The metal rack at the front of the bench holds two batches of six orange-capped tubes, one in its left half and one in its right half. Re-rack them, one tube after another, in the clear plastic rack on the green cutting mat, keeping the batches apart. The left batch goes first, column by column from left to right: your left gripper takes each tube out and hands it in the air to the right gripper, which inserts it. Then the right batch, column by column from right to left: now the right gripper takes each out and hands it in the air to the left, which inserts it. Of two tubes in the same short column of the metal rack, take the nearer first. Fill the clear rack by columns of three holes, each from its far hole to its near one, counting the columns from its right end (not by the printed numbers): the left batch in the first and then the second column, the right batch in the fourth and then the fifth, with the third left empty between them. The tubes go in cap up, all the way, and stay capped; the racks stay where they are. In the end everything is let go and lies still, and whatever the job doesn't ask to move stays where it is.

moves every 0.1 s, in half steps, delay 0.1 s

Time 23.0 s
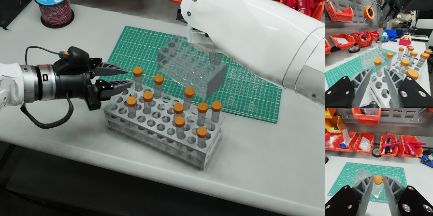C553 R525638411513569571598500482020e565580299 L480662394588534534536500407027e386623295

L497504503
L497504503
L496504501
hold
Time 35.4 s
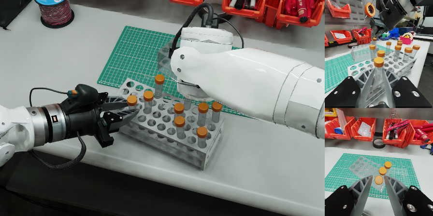C553 R522659406512569572599500483027e568588302 L483667378583534544547500412015e379615283

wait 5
R500490498 L498492502499500494490
R499480496 L497484505495500489490
R492456490500490502505 L495478505496500493504
R486438485500480502505 L495474503
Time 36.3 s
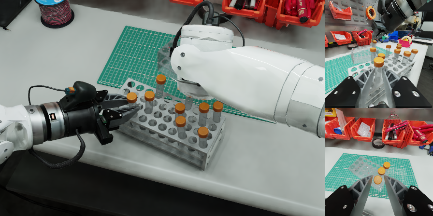C553 R522656405511569571599499485028e570586300 L484664378585531543546496411015e379615283

R482428481502472502500 L497462503500500502490
R475426479502468502500 L498456500
R468430474500468502500 L500438502502500500504
R464432475500468500500e530488477 L500428502
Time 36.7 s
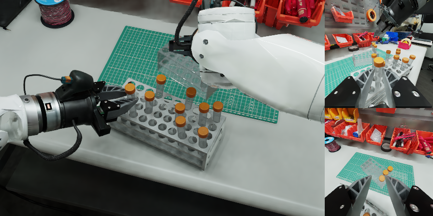C553 R517643400495570572600500507031e576581295 L483655379585532543547495412015e379613281

R460436474502468500500e524492480 L505408505502500500490
R455440473501468504500 L508394508
R457440471500468502500 L533406530504502499504
R460436474500468502500 L558426551
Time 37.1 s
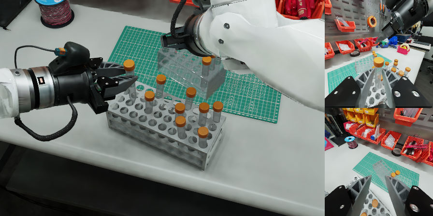C553 R510633395481570569596500527031e580579291 L485640380584532543547495412015e379613282

R460436474502468502500 L570460560502500500490
R464438475502470502500 L569480563
R471454482500478502500 L551496546502500498504
R481468490500488502500 L532498532
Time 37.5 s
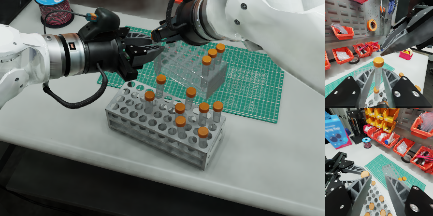C553 R502622390465570563587500549031e581577289 L499632391585531543546496411015e386620297

R490484494 L510502516500500500490
R493490497e495488495 L501502506
R496494499 L498504502500500500504
R498496500 L498504502
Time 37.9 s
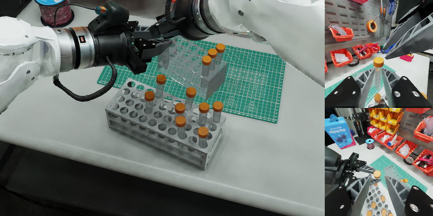C553 R501620389464570562586500550031e581576288 L501632393585531543546496411015e388621300

R496498499 L498504502498500502490
R496498499 L500504500
R496498499 L500500500500500500504
hold
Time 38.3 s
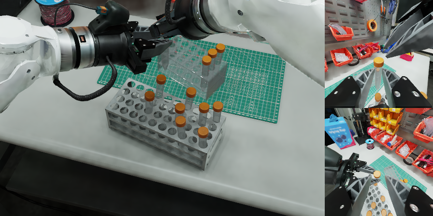C553 R501620389464570562586500550031e581575288 L501632394585531543546496411015e389621301

L500502500500500500490
hold
L500502500500500500504
hold
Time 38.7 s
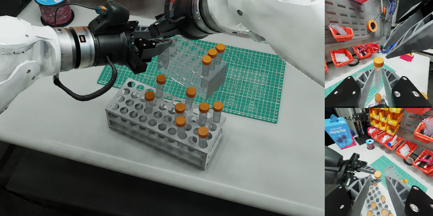C553 R500620389464570562586500550031e581575288 L501632394585531543546496411015e389621301

L500500500500500500490
hold
L500500500500500500504
R495506505
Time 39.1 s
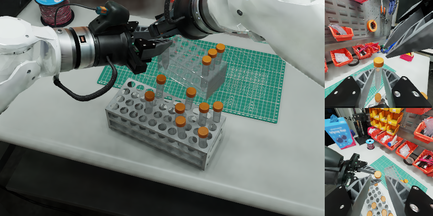C553 R500620389464570562586500551031e580575288 L501633394585531543546496411015e389621301

R490512512 L500500500500500500490
R491520516
R492522518 L500500500500500500504
R495518513e484490503
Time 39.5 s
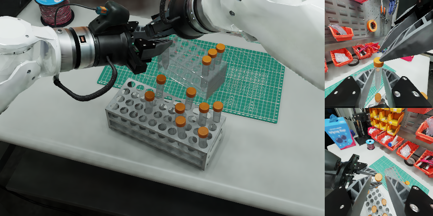C553 R498621392463569562586500551031e579576290 L501633394585531543546496411015e389621301

R496514509e485486499 L500500500500500500490
R504506507
R503504503 L500500500500500500504
R500502502500500500482
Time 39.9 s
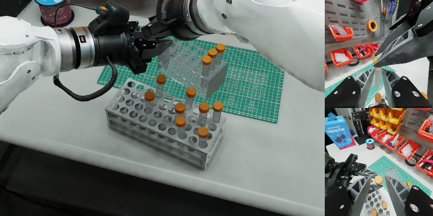C553 R498624393463570562586500551031e577575290 L501633394585531543546496411015e389621301

R500502502500500500482 L500500500500500500490
R502502502500500500490
R500502500500500500494 L500500500500500500504
R500502500500500500494
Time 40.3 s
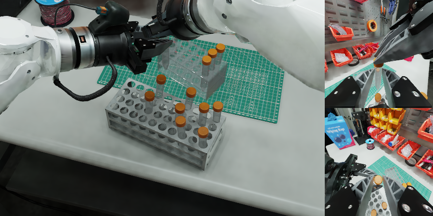C553 R498624393463569562586500551020e577575290 L501633394585531543546496411015e388621301

R500502500500500500494 L500500500500500500490
R502502500500500500504
L500500500500500500504
hold
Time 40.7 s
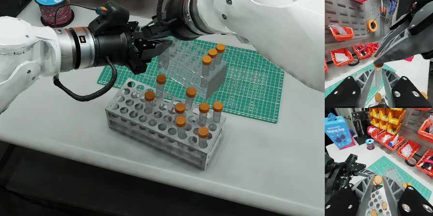C553 R498624393463569562586500551020e577575290 L501633394585531543546496411015e388621301

L500498500500500500490
L500498500500500500514
L500498500500500500513
L500498500500500500509
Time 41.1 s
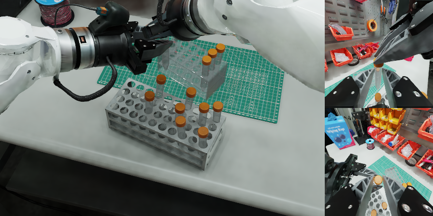C553 R498624393463569562586500551020e577575290 L501633394585532542546496411022e388621301

hold
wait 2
R508500510 L491500496
R516500519 L479500490
R538500541500504500500 L458510474
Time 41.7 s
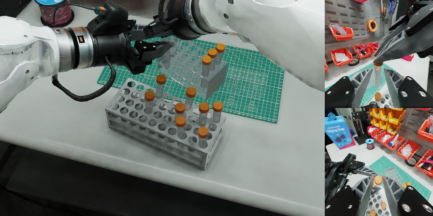C553 R499624395463569562586500551020e577576291 L499632393585531543546496411027e387620298

R552502558500508500500 L442520459500500502500
R567502573500512500500 L441548445
R572504578498512500500 L449568437501500504500
R575514580498514502500 L462596441499500506500
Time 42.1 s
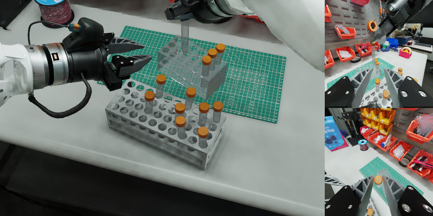C553 R510624406467570564588500547020e575578293 L489636385585530543546498411027e381616288

R574526578500516502500e475518524 L473604451499500506500
R556554551500512502500e489520517 L489604470497500505500
R542572532500510500500 L497598486
R523566509 L503572493
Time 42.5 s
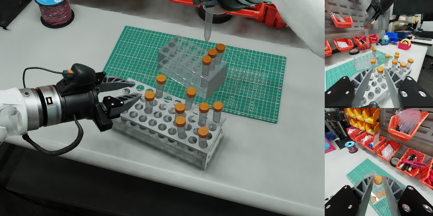C553 R523633419472569567592501538020e572582297 L485656378584533544546501411027e379613281

R510546500 L502550498
R502518500 L500524500
R502506500 L500512500
R500500502 L498504500
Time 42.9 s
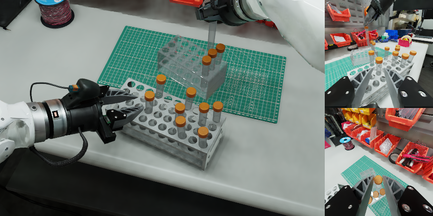C553 R524639419472570566593501537020e573585298 L485662377584533543546500411027e379615282

L500504500
L498504500
L498504500
L500504498
L500504498
hold
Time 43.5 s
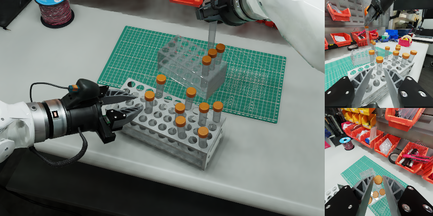C553 R524639419472569567593501537020e573585298 L485662377584533543546500411027e379615282

hold
hold
R500506500500500502500 L504502501
R502512500503500505500 L509506502
R503528497 L513510505
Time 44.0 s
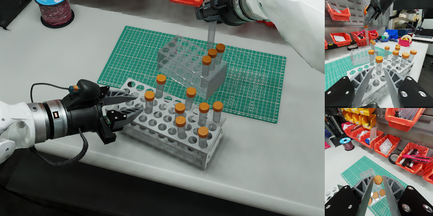C553 R524639420471568568593502537020e574586298 L486663377584533543546500411027e379615283

R503538497 L514512507
R500550498 L516510509
R500558498 L516508509
R501558496 L516508509
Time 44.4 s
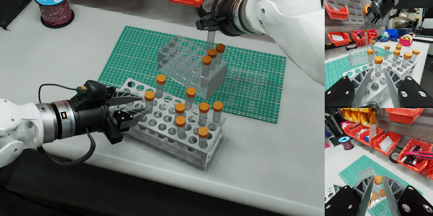C553 R524646420471567568593502537020e576588298 L489665379584533543546500411027e380617285

R501554496 L517506511
R502538498 L514504509
R502528498 L512502508
R500514500 L506500507
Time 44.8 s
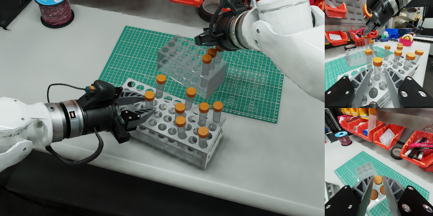C553 R524656420471568568593503537020e577592299 L492666380584534543546499411027e381620288

R500510498 L501498506
R500504498498500500514 L499498504500500502482
R500502498498500500507 L500498502500500502482
L500496502502500500490
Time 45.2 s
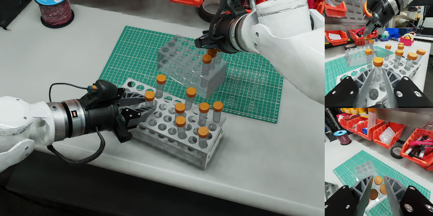C553 R525657420471568567593503537026e577593300 L492667380583534543546499411017e382620289

L500494502502500500494
L500498500500500500494
L500498500500500500494
hold
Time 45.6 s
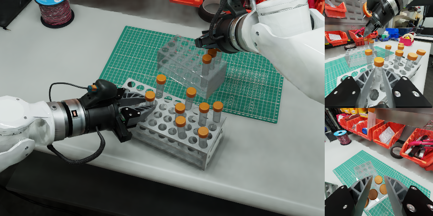C553 R525657420471568567593503537027e577593300 L492666381584534543546500411016e382620289

hold
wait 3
R502490498 L496492501498500490490
R501478496 L492482502496500480490
R499448488502496500505 L489482505495498489490
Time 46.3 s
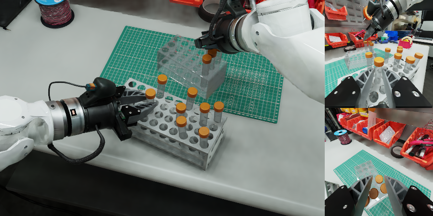C553 R524656419471569567593503537027e577592299 L493663380586529543545497411015e382620288

R497426478502494498505 L493480504
R482414463502494498500 L498460500
R467414450502492498500 L500448502
R456422440502490498500 L500426502
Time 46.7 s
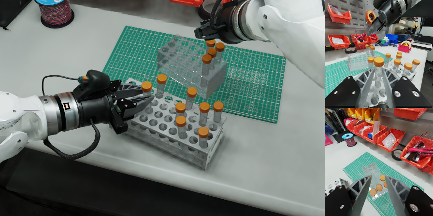C553 R522644413469569565591502541031e579586295 L491658381586528543546494412015e381618287

R453424436503492497500e520468469 L500408500
R451428433503492497500e516468470 L511394514
R446428432502490500500 L524390525
R454434440502490498500 L549420549
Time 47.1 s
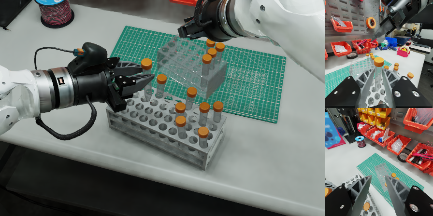C553 R511629398465570563588501547031e582578289 L494638383586529542546493411015e382617290

R460440449502492498500 L566454568
R472456465 L557486553
R483470477 L537492537
R494486489 L514500519
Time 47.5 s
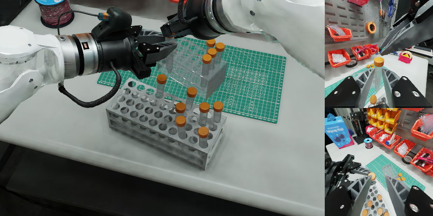C553 R505621390464570562587501550031e581573286 L504632393586527543546494411015e388621300

R500492498e496488493 L506502507
R502496502e497490495 L498504502
R502498502 L498504502
L498504502
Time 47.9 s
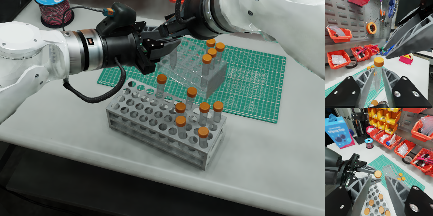C553 R504620389464570562586500550031e581571285 L504632394586527543546494411015e389622302

hold
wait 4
R495506507
R491510514
R487518517
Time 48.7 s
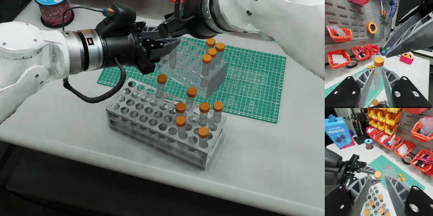C553 R504620390464570562587500550031e580572285 L504632394586528543546494411015e390622302

R487522517
R490518512
R494514510e486492503
R495508505e489488498
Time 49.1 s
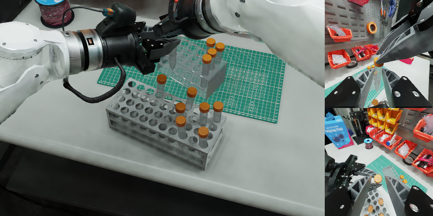C553 R502623393464570562587500550031e578572288 L504632394586528543546494411015e390622302

R500504502
R498500502500498500482
R498500500500498500482
R500502500500500500490
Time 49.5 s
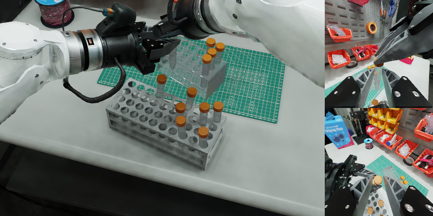C553 R502624394464570562586500551022e577571288 L504632394586528543546494411015e390622302

R500502500500500500494
R500500500500500500494
R500500500500500500494
R500500500500500500504
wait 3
L500500500500500500514
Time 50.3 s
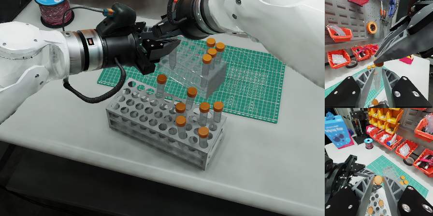C553 R502624394464570562586500551020e577571288 L504632394586528543546494411015e390622302

L500500500500500500512
L500500500500500500509
hold
hold
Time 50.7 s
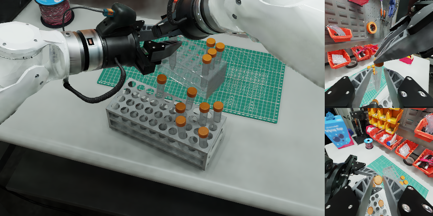C553 R502624394464570562586500551020e577571288 L504632394586528543546494411026e389622301

hold
R508502510 L489500494
R517502521 L475500487
R536502545500504500500 L450520476501500504500
R551502565500510500500 L433542465501500506500
R565516580500516500500 L443582474500500508500
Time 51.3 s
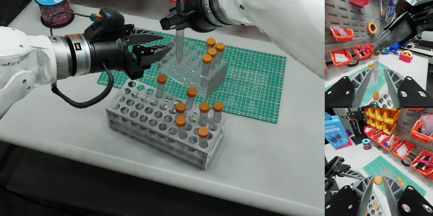C553 R508624402466569563588500548020e576574290 L496635390586528543546496411026e385620296

R565528582500516500500 L461610482500500510500
R552556560500514500500 L483620487498500511500
R540574541500512500500 L494614493498500509500
R520568516 L503582497
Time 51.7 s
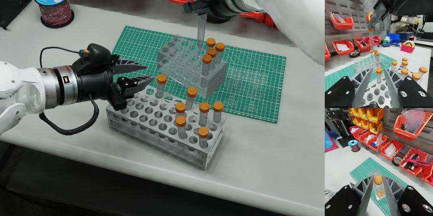C553 R518631414472569567592499540020e573578295 L491653388584532544546500411026e383620291

R510548506 L504556499
R502520500 L500524502
R502508500 L500512500
hold
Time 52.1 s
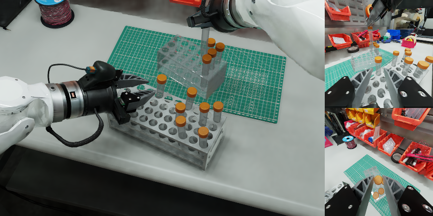C553 R520639415473569567592499538020e574582296 L491662388584534543546500411026e384622292

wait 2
R502506502 L504506501
R505512503502500502500 L507508503
R502528500 L511510506
R500540498 L514510507
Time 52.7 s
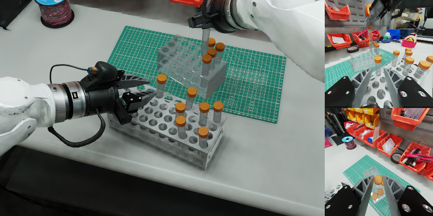C553 R521641416472568568592500538020e575583297 L493663389584534543546500411026e384623293

R500552498 L516510507
R502556498 L514510509
R502556498 L515508511
R500552498497500497500 L517506511
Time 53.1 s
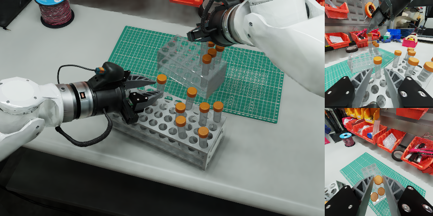C553 R521651416472568568592500538020e576587298 L496665390584534543546500411026e386625296

R500540500 L514504509
R498526500e501520506 L510502506
R500514500e505516503 L505502505
R498508498
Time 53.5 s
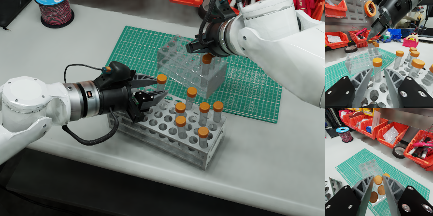C553 R521657416474569567592498538020e576590299 L498666391584534543546500411026e387626297

R498502498500500502514 L500500502500500502482
R498500500500500502507 L498498502500500502482
L500496502500500500491
L500498500500500500494
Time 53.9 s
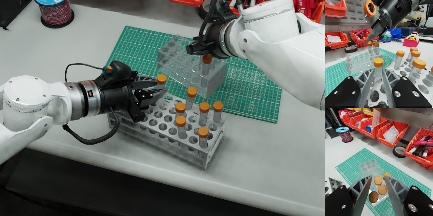C553 R521657416473569567592499538028e576590299 L498666391583534543546500411015e388626298

L500500500500500500494
L500500500500500500494
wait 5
R502492498 L496492499504500489490
R501482496 L492482500508500480490
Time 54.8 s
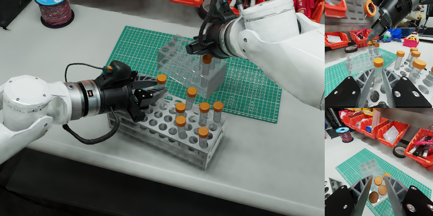C553 R521657416473569567592499538027e576590299 L499664391584532543546500411015e387626298

R500458490500498500505 L488486501502498489490
R501440485500496500505 L492482500
R491422475502494500500 L498462500
R483414467502492500500 L498450502
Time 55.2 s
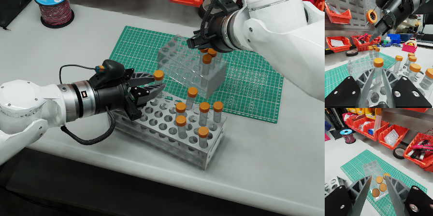C553 R520649413472570566592499540031e577586297 L497661391586526544546498411015e386626296

R471414459502490500500 L500436502
R465418454500492502500 L500422500
R463424451500492502500e509470476 L505402505
R463424453502492500500 L508388508
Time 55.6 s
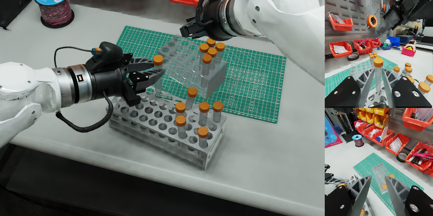C553 R513632403467570563589500546031e579578291 L497646392585527544547498412015e387623297

R466432458502492500500 L532404526
R470440464502492500500 L554428539
R482458475 L548464534
R488472484 L531480528
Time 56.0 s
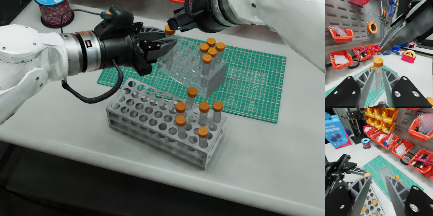C553 R508622396464570562586500550031e580574288 L504633397586526544546498411015e390623302

R496488493 L514496515
R500494498e494486493 L503500505
Re494488493
hold
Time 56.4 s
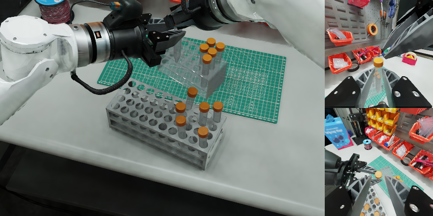C553 R506620395464570562586500551031e579572287 L507632399586526544546499411015e393623306

hold
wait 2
R497506507
R492512512
R491520514
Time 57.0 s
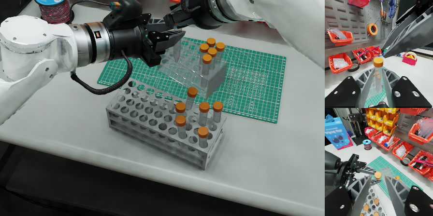C553 R506620395464569562586500550031e578572287 L507632399586526544546499411015e393623306

R489522517
R493518514
R494514510e484492503 L500500500500500500504
R499508506e487488499 L500500500500500500490
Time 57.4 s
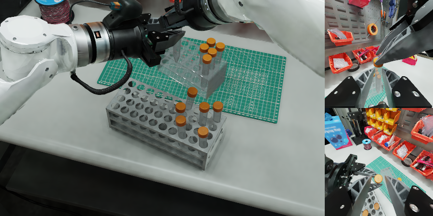C553 R504623398463569562586500551031e576573289 L507632399586526544546499411015e393623306

R503504503 L500500500500500500494
R503500503500500500482 L500500500500500500494
R500500500500500500482 L500500500500500500494
R502502502500500500490
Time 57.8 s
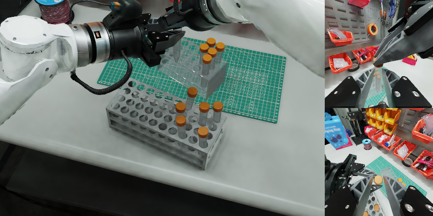C553 R504624399464570562586500551022e575571289 L507632399586526544546499411015e393623306

R502502500500500500494
R502502500500500500494
R502502500500500500494
R500502500500500500504
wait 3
L500500500500500500514
L500500500500500500512
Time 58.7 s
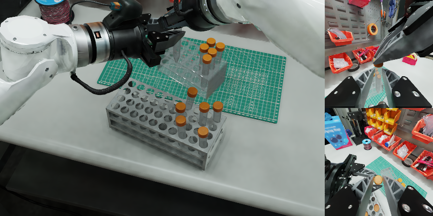C553 R504624399464569562586500551020e575572289 L507632399586526544546499411018e393623306

L500498500500500500508
hold
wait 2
R506498507 L491498496500500500505
R511498514 L481498490500500500505
